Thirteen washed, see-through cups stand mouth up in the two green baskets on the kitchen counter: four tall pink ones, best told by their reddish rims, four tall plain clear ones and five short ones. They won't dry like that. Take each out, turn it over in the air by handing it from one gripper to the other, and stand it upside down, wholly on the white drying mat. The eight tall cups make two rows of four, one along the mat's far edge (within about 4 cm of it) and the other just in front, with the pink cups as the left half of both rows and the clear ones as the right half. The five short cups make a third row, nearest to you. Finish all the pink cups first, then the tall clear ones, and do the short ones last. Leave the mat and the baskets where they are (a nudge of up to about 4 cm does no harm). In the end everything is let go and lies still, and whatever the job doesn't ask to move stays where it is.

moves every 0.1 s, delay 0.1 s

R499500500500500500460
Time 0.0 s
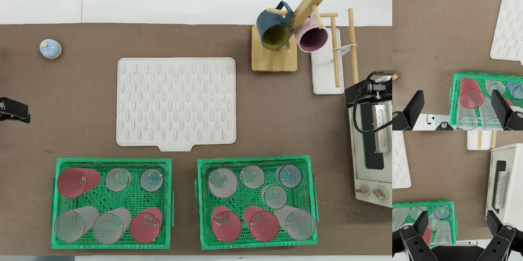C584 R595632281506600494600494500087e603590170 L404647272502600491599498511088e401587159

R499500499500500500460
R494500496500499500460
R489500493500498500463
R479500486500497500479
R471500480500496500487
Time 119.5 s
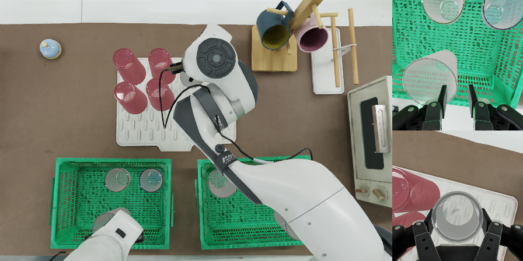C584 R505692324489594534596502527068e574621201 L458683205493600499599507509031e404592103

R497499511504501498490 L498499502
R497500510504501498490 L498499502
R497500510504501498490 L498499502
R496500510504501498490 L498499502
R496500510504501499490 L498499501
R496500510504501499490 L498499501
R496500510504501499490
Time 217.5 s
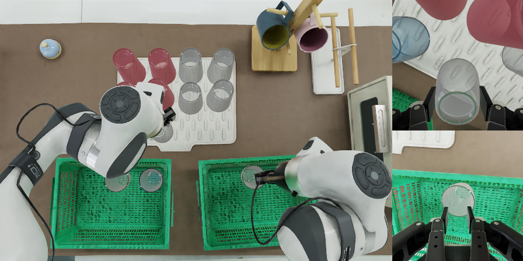C584 R556687240481598494597520510031e603584136 L480701275505600498583497556059e417597178

R517516500505502490500 L490505511502497505490
R516514501504502491500 L488503510503497505490
R514511502504502492500 L487501510503498504490
R513509503504502493500 L487500509503498504490
R511506504504501494500 L488499508503498503490
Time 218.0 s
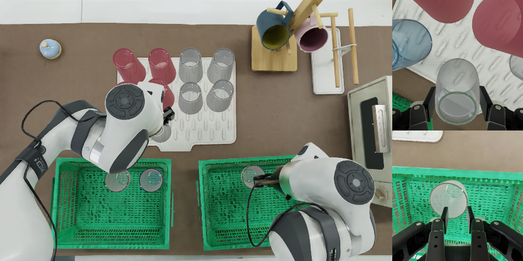C584 R558693238487599495599513510031e602584136 L478705275503600497582500557059e418598180

R511505505504501494500 L487499507504499503490
R510505506504501495500 L485499507504499503490
R510504506504502495500 L485499507504499503490
R510503506503502495500 L486497507504499503490
R509502506503502495500 L487496507504500502490
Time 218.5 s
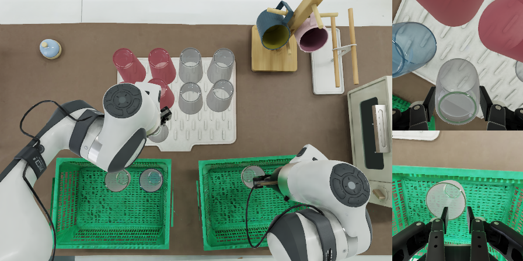C584 R559695237489599496599512510031e602584136 L475706275502600496582501558059e418598181

R509501507503501495500 L489495507505500502490
R509501507503501495500 L490494507505500502490
R509501507503501496500 L491494507505500502490
R508501507503501496500 L492493508505500502490
R508501507503501496500 L492493508505500502490
R508501507503501496500 L492493508505500502490
R508501507503501496500 L492493508505500502490
R508501507503501496500 L492493508505500502490
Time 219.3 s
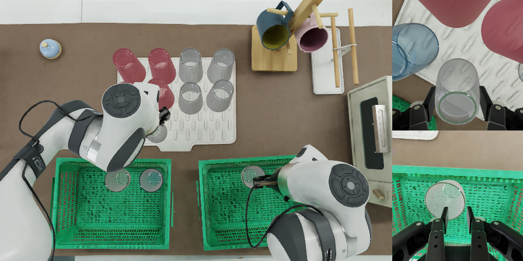C584 R559695237489599496599511510031e602584135 L474707276501600496582501558059e417598181

R507501506503501496500 L493494506504500501490
R504501504502501497500 L495494502
R502501502 L497495499
L499497497
L500498497
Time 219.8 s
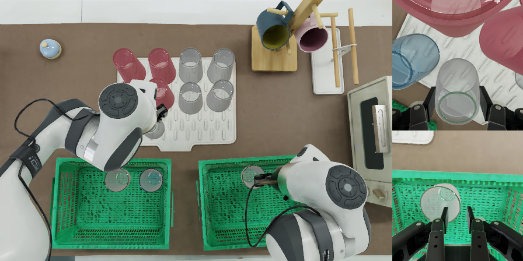C584 R561696239492600498599508509031e601584135 L472706278500600499582500557059e417598180

L500498497
L500498497
L499498498
L499498498
L499497498
L499497498
L500497498
L500498498
L500498498
R499510500 L498498497
R498520499 L497499496
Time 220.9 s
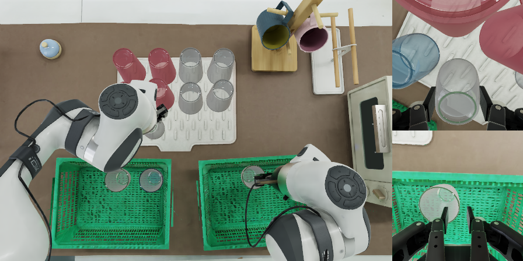C584 R561696239493600499599507509031e601584136 L473706278500600499582500557059e417598180

R498529499 L497501496
R497534500 L497502496
R496529501 L498504497
R496523502 L499504497
R496513503498500501468 L499504498
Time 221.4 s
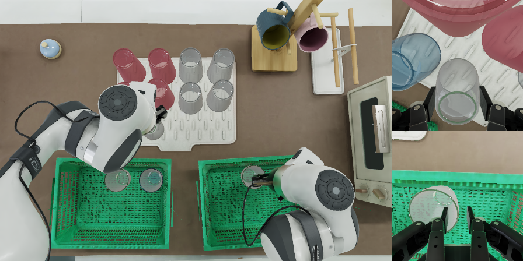C584 R561704238493600500599506509031e601584138 L472707277500600499582500557059e417598180

R497506503499500501468 L500503499
R497502503499500501470 L500501499501499501514
R497500503499500501487 L500499499501499501512
R498501501498500501493 L500498499501499500512
R498500501498500501493 L501498499500499500506
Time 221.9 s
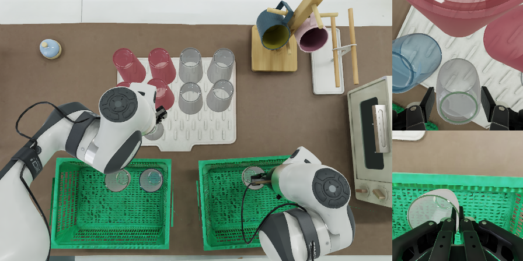C584 R561706239493600500599507509006e600584140 L472708277500600499582500557068e417598180

R498494501498500501493 L501494499
R498489501 L501490499
R498472501 L501478499
R498456501 L501467498
R497442501499500502493 L500458497500499499500
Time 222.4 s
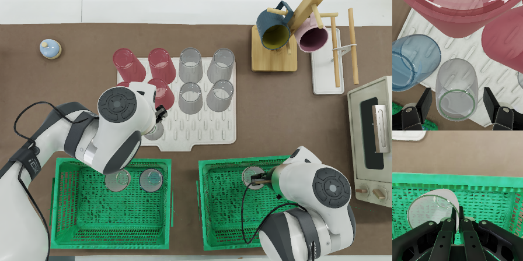C584 R561704239493600499599507509006e600584139 L472706278500600500582500557071e416597179

R497434501499500504493 L501454496500500497500
R492433502498500511493 L502453495502502489500
R486434504497500518494 L504455494503504482500
R474436508496499526494 L503457492505506477517
R464437512496498530494 L502459491507507475517
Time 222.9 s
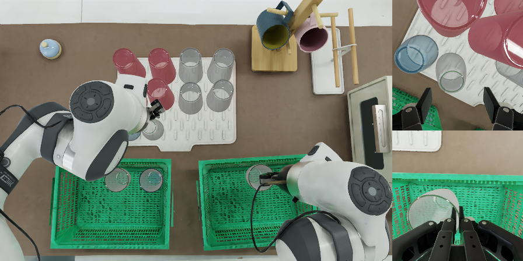C584 R560683241485599500599515507006e603585131 L473689279511599505583489555071e413593172

R455439516496497531494 L503460489508507475516
R449441519496496532494 L504459488509507475500
R445446522496495532494 L505458488509507474500
R444451525496495532494 L506458489510507474500
R446460527496495531494 L505460491510506475500
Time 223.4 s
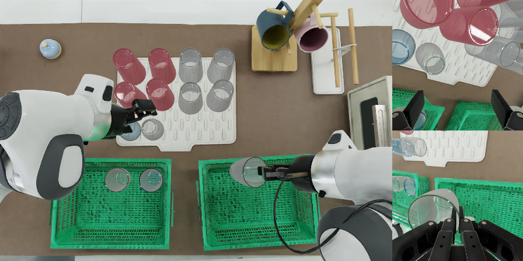C584 R546663246452588499587548505006e605585132 L474673277543589512578456544087e408588160

R447467528496495530494 L504462492509506476500
R458475523497495524494 L504471493507504482500
R458479524497495525494 L505470493507505481500
R454478524498496527494 L508467492507506479500
R462480520499496522494 L507473492505505482500
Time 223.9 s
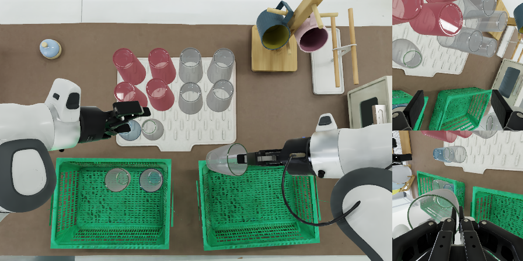C584 R532655253428569495569572503006e605584142 L475662277566573518566433533087e406586152

R461483522499496523494 L506471492506506481500
R456483524499496527494 L507468492507507478500
R464484520500496522494 L507473492506506482500
R462488524500496524494 L506473493507506480500
R457487527500497527494 L507471492508506478500
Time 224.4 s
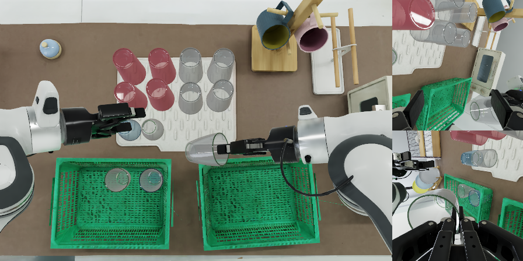C584 R520653258413549493549587502006e602585151 L476654276581556518552418524087e404585150

R453485529500497530494 L508469492509507474500
R455488529500497529494 L506471493509507474500
R464489526501497523494 L505476495507505480500
R468489524501498521494 L505480498507505481500
R471486522502499520494 L506482500507504482500
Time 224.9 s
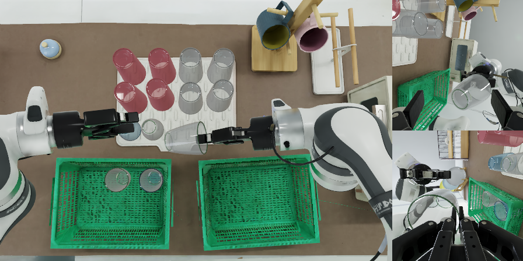C584 R507653264403523491524597498006e598588164 L477647273593532515530406513087e403585151

R473484520502499520494 L506484502506504482500
R478485517503499516494 L505487504505503485500
R481486516503499514494 L505488505505503487500
R482486515503499514494 L505488506505503487500
R482485514503500514494 L505487505505503487500
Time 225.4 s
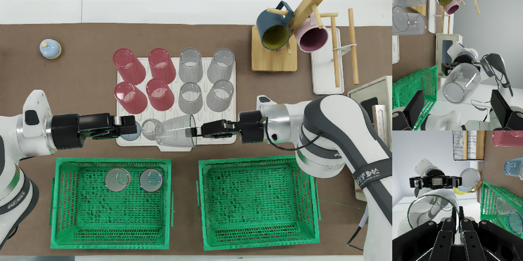C584 R501652267401509491509600497006e596591172 L478644271598517512517402507087e402586153

R483486514503500514494 L504488506504502487500
R484487514503500513494 L503488506504502488500
R485487515503500513494 L503488506505502488500
R487487514504500511494 L503489506504501489500
R489488513504500509494 L502489507503501491500
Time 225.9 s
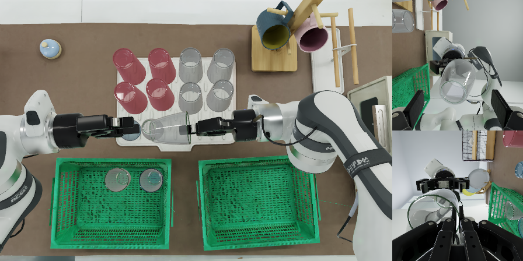C584 R498652269400500491500600496006e594593175 L478643271599508509507400503087e402586156

R491488512504500508494 L502490507503500493500
R492487511504500508494 L502490507503500494500
R493486510504500507494 L502489507503500494500
R493487510503500507494 L502489507502500494500
R493487510503500507494 L502490507502500494500
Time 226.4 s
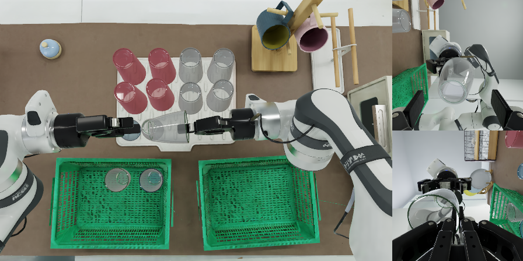C584 R497652269400498490499600496006e594594177 L478643271599505509505400502087e402586157

R493487510503500507494 L502490507502500495500
R493487510503500507494 L502490507502500495500
R493488510503500507494 L502490507502500495500
R494491509503500505494 L502490507502500495500
R496496507502500503494 L502490507502500495500
R497497504502500503494 L502492507502500495500
R498496503502501502494 L501495507501500497500
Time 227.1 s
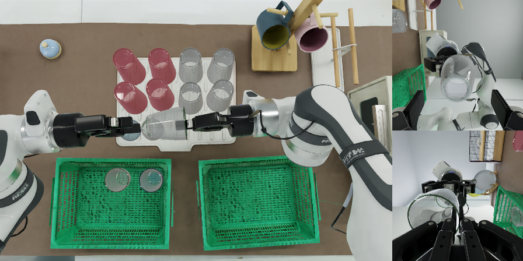C584 R496650271401495490495600498006e593595178 L478641271600503509502400501087e402587157

R498496502 L501498506
R498496502 L501498504
R498496502 L501497503
R498496502 L501497502
R498497501 L501497502
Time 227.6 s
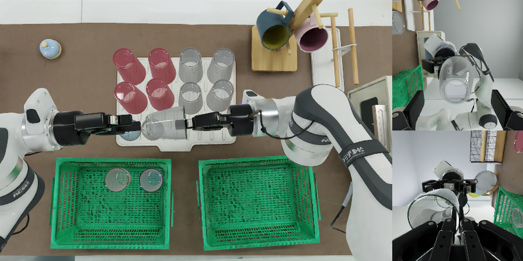C584 R496649271401494490494600498006e593595179 L479641272600501509501400501087e402587159

R499498501 L501497502
L501498502
L501498502
L501498502
L501498502
L501499502
L501499502
L501499502
L501499502
L501499501
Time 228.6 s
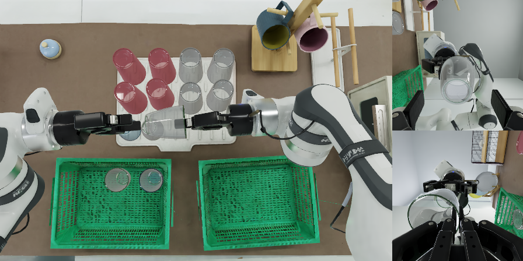C584 R495648272401493491493600499006e593595179 L479641272600501509501400501087e402587159

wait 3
L510500502500501501500
L520501503500501502500
L528502503
L533504504500501503500
L528504505
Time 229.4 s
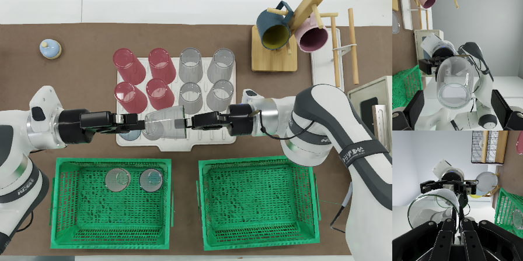C584 R495649272401493491493600499006e593595179 L483640272600501507501400500087e403587160

L521504505
L512503505499499502460
L505503504499498502460
L502502503499498502460
L501502503499498502460
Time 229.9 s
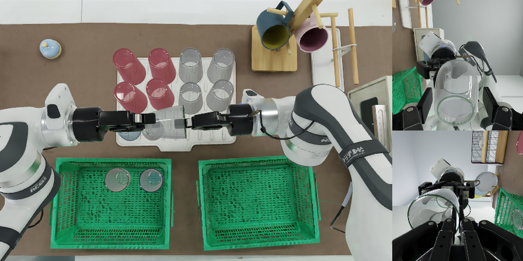C584 R495648272401493491493600499006e593595179 L488641273600501506501400500064e404588162

L501501502499498502460
L500501502499498502460
L500501502499498502460
L499501502
R500501499500499500525 L498501502
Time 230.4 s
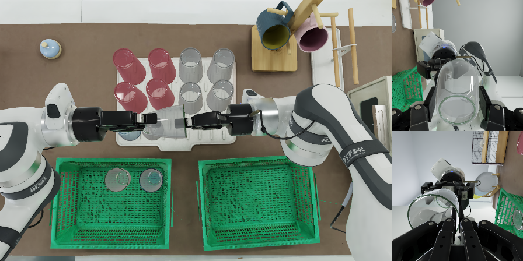C584 R495648272401493491493600499006e593595179 L488641273600501506501400500058e404588162

R501501499500499500525 L498501501
R503501499500499500525 L495501501
R505501500500499500513 L492501501
R516501501 L492501500
R527500501 L492501499
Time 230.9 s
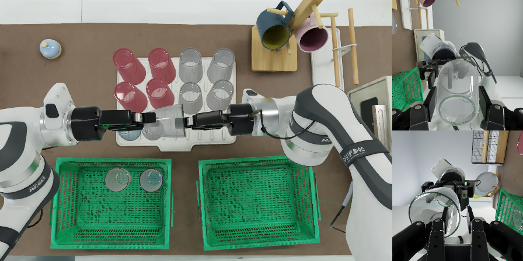C584 R496648272401493491493600499031e593595179 L487641274600501507501400500058e404588162

R540500502 L495501498498499505490
R549501500 L497502497498499507490
R543503497 L498502496497499508490
R544503494 L499503496495497515490
R544503492499498498500 L501504495494496521490
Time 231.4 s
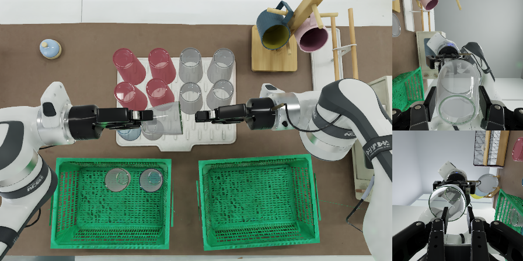C584 R509647276401491492491600500031e596595180 L486642275600504508504400501058e404588162

R537503490499498498500 L502501493495496520490
R540502491498498497500 L504500492494495522490
R543501490498498497500 L505505492493494525490
R543500490498498497500 L506512493492493528490
R543499491498499497500 L507514495493492529490
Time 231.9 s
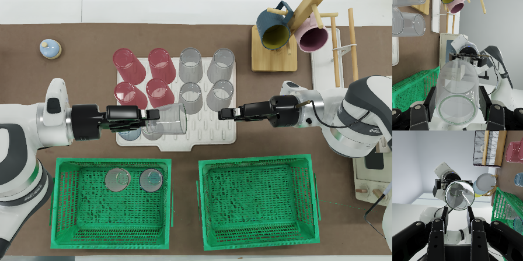C584 R523647277401491491491600501031e600595180 L488645275595528511527404510058e405586157

R536499490498499496540 L507519496493492529490
R529499489498498496540 L506523497493491529490
R520499488498498495540 L505528498493491528490
R514498488498498495540 L505531500494491528490
R509498488498498495527 L505536502494492528490
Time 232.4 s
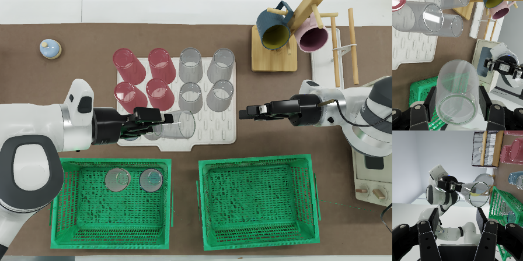C584 R533647278401492492492600502067e603595180 L491655273578561512558422523058e407586155

R507498488497498496514 L507540505495492527490
R506499489497498496500 L509543508495492527490
R506499490497498495500 L510545510495492526490
R506499490497498495500 L509531511498493518490
R506499490497499495500 L509530512498494518490
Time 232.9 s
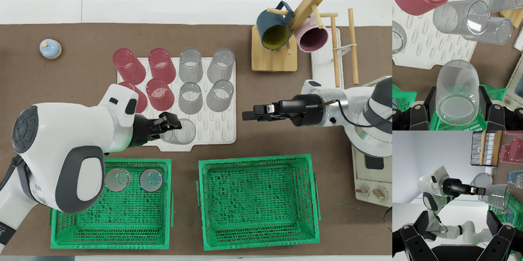C584 R534647278401493491493600502087e603594180 L493672271551585508578449535058e411588160

R506499491498499495500 L507533511498493520490
R506499491498499495500 L506524509499494517490
R506500492498499495500 L508526507497495518490
R506500492498499495500 L507529506496495521490
R506500492498499494500 L505532506496494524490
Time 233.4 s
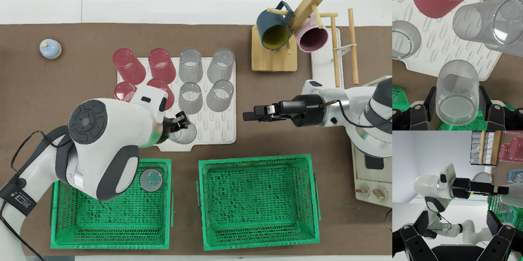C584 R534647277401494491494600502087e603594179 L495685272530595505585470543058e415592169

R505500492497499494500 L507534509496493524490
R505500493497500494500 L506532510497494520490
R505500494498500494500 L504529512498495517490
R505501494498500495500 L501517513500496511490
R505501493498499495500 L498511514502497508490
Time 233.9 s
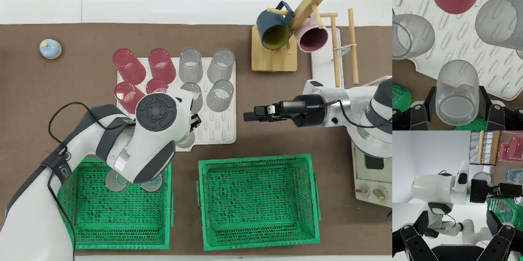C584 R534647277401495491495600502087e603594179 L497699271506600497587496549058e423600180

R505501493498499495500 L495507513503498506490
R505501493498499495500 L494502511504498505490
R505501493498500495500 L492500511504498504490
R505500494498500495500 L492499511504499504490
R504499495498500496500 L491498512504499503490
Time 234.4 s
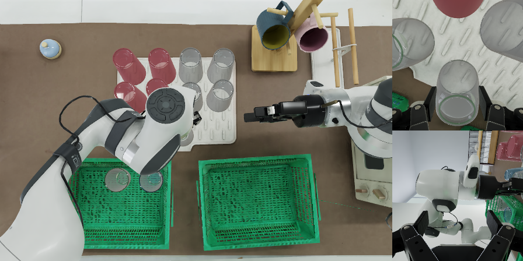C584 R535647277401497490497600502087e603594178 L496705273503600496587500550058e425603184

R503500495498500496500 L493498512504499503490
R503501495498500497500 L493498512505499503490
R503501495498500497500 L493498513505500503490
R503501495498500497500 L492497514505500502490
R503501495498500497500 L494496513505500502490
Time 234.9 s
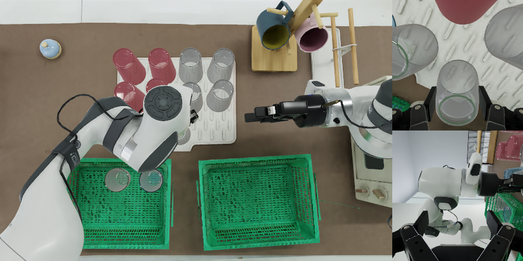C584 R535647277401498490497600501087e603593178 L493706274501600496586501551058e425603184

R503501495498500497500 L495496513505500502490
R503501495498500497500 L497495511505501502490
R503500496 L498495511505501502490
R502499497 L498495511505501502490
R500500497 L498495510504501501490
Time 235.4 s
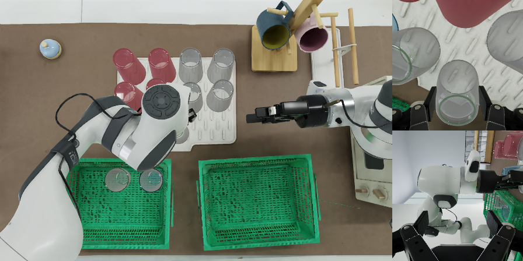C584 R536647276401500490500600500087e603593177 L492706275501600496586501551058e425603185

R499501497 L498495510504501501490
R499502497 L498495510504501501490
R499502497 L499495510504501501490
R499502497 L499494510504501501490
R499502497 L500495509504501501490
R500501498 L499496508504501501490
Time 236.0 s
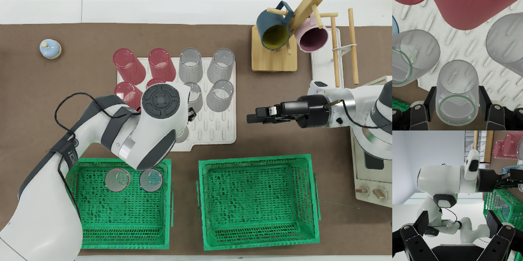C584 R536647276401500490500600500087e604593177 L492706276501600496586501551058e425604185

R500500498 L499497507504501501490
L499497507504501501490
L499497506504501501490
L499497506503501501490
L499497506503501501490
L499497506503501501490
L499497506503501501490
L499497506503501501490
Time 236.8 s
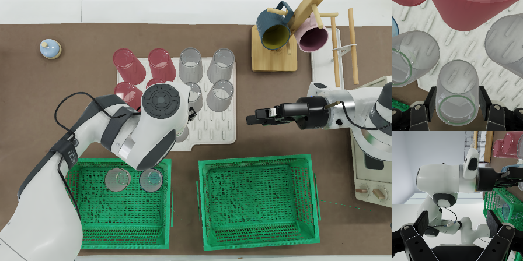C584 R536647275400500490500600499087e604593176 L492706276501600497586501551058e425604185

L500498505503500501490
L500498503
hold
hold
hold
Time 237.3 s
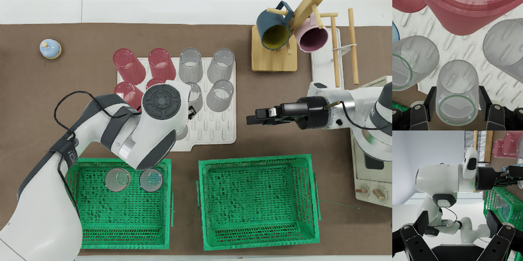C584 R536647275400500490500600499087e604593176 L492705278500600499587501550058e425604185

L498500500
L495500501
L495502500
L496504500
L497505499
L497507498
L497507498
L497507497
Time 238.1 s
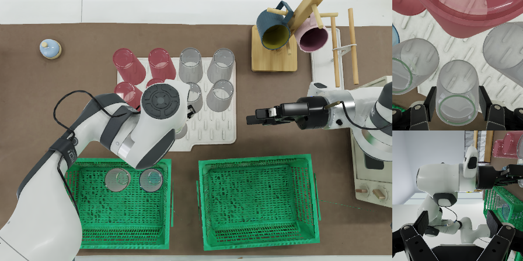C584 R536647275400500490500600499087e604593176 L491706279500600500586500550058e425604185

L497505497500500500514
L497503497500500500512
L497501497500500500512
L497500497500500500507
L497496497
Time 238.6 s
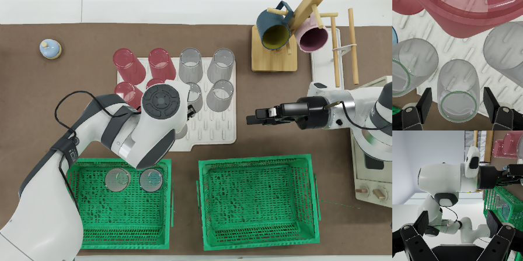C584 R536647275400500490500600499087e604593176 L491707279500600499586500550070e425604185

L497491497
L497479497
L497467497
L493457490
L490452483
L484458470499499500500
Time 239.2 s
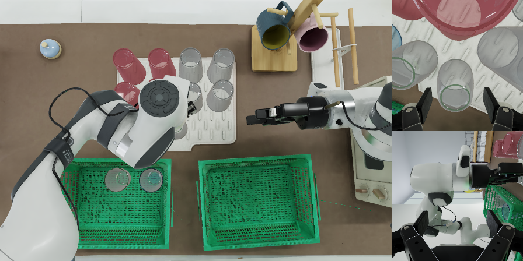C584 R536647275400500490500600500087e604593176 L491699280500600501586499551070e424602183

L480465459
L476474451498498499500
L473482443498497498500
L471487439498496497500
L471491438499495496500
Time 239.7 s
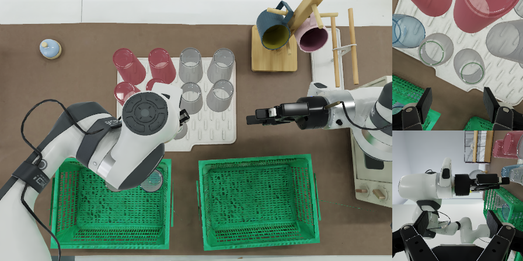C584 R536647275400500490500600500087e604593176 L486688271500600502586499551070e419595173

L471497438500495496461
L470502438500495496461
L471505439500495496463
L471509440500495496480
L473511443500495496500
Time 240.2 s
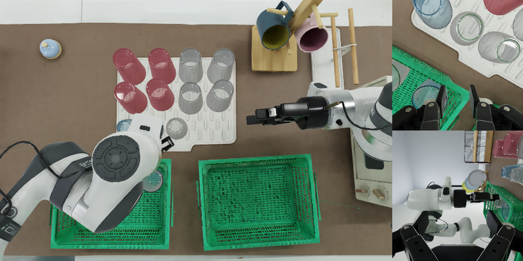C584 R536647275400500490500600500087e604593176 L478687254501600503585497553033e412587156

L475511448501495496500
L479509456501496496500
L483509462500496496500
L486508467500497496500
L488508472500497496500
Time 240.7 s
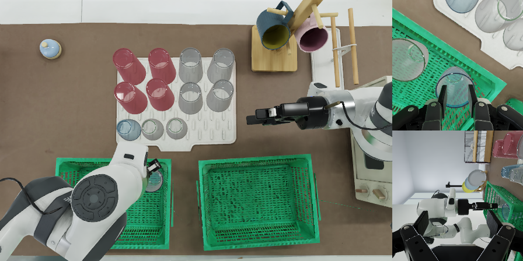C584 R536647275400500490500600500087e604593176 L471691241503600504583496556031e407585144

L491507475500498497500
L492506477500498497500
L494504478500498497500
L495504480500498497500
L496505481500498496500
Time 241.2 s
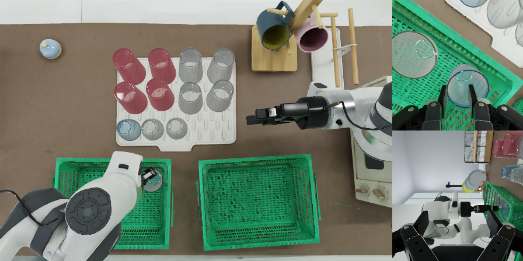C584 R536647275400500490500600500087e604593176 L468694236503600504583495556031e405584140

L496505482499498496500
L497505484499498497500
L498503486499498497500
L499501488500499497500
L500500488500499497500
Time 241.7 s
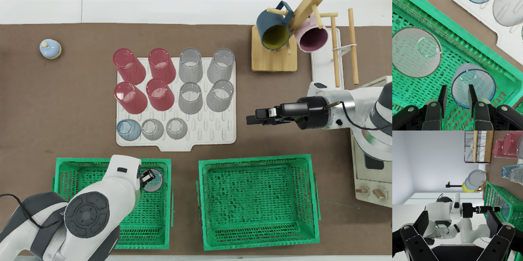C584 R536647275400500490500600500087e604593176 L467696234503600504582495557031e405584138

L499499488500499497500
L499499488499499497500
L499499488499498497500
L499499488499498497500
L499499488499498497500
L499499488499498497500
L499499488499498497500
L498499490
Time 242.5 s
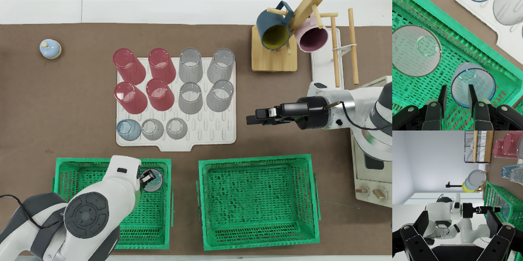C584 R536647275400500490500600500087e604593176 L467696234504600504582494558031e405584138

L498498492
L499498495
L501499498
hold
L502501499
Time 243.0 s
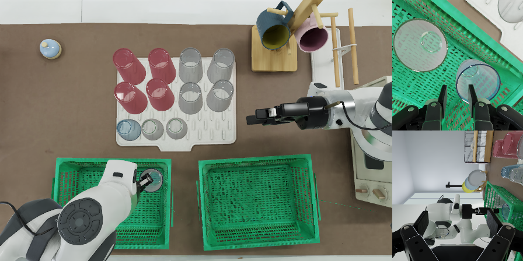C584 R536647275400500490500600500087e604593176 L467696231505600504581493559031e404584135

L502501499
L502501500
L502501500
hold
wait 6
L501510500
